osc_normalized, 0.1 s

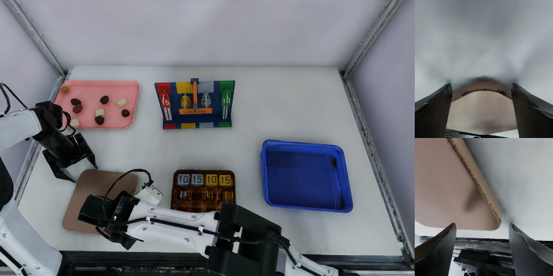R 140 231 24, 22 30 -93, -55 -75 -37, 57. L 316 378 13, -3 -2 -100, 63 -77 0, 69. Camera 27 -23 737, 49 1 -87, 1 -100 0

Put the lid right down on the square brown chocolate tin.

[-0.005, -0.001, -0.001, 0.000, -0.001, -0.004, -0.28, 0.003, -0.006, -0.001, 0.000, -0.003, -0.006, -0.53]
